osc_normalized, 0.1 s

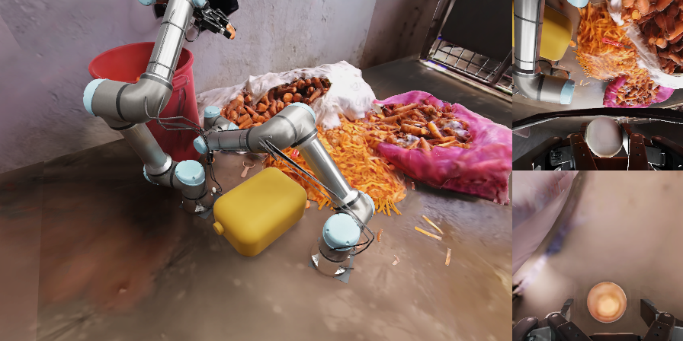R 268 436 12, -10 14 -98, -82 -57 0, 87. L 334 281 668, 15 -84 -53, 98 17 0, 48. Camera -554 -269 980, 63 32 -71, 45 -89 0

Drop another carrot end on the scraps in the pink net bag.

[0.000, 0.000, 0.000, 0.000, 0.000, 0.000, -0.05, 0.000, 0.000, 0.000, 0.000, 0.000, 0.000, 0.81]
